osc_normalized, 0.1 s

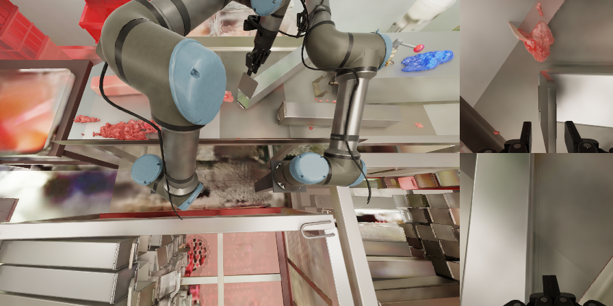R 788 -405 154, -25 28 -93, 76 65 -1, 1. L 455 -113 222, -18 22 -96, 61 -74 -28, 35. Camera -112 -1 768, 30 -1 -95, -1 -100 1

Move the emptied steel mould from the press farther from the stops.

[0.000, -0.005, -0.015, 0.000, 0.000, 0.000, 0.97, -0.004, 0.004, -0.022, 0.000, 0.000, 0.000, 0.20]
